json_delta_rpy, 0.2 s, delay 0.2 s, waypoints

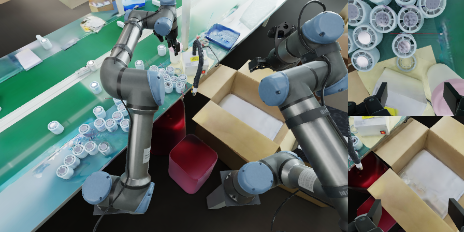R 375 -363 405, 45 0 -90, 0 -100 0, 87. L 777 -27 179, 5 -7 -100, 90 44 1, 76. Camera -144 19 954, 51 -3 -86, -6 -100 0

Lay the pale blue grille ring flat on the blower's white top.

{"left": {"position": {"x": -2.2, "y": -16.8, "z": -0.3}, "rotation": {"roll": -0.2, "pitch": 0.4, "yaw": 3.4}}}
